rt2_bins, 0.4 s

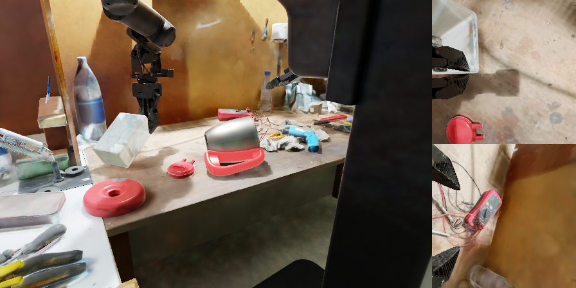R 484 -339 168, 78 22 -59, 26 -97 -2, 95. L 457 246 94, -4 6 -100, -87 -49 0, 4. Camera -434 573 410, 77 -52 -37, -56 -83 0

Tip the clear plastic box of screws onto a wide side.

0 128 128 128 128 128 128 0 107 137 106 160 145 82 255
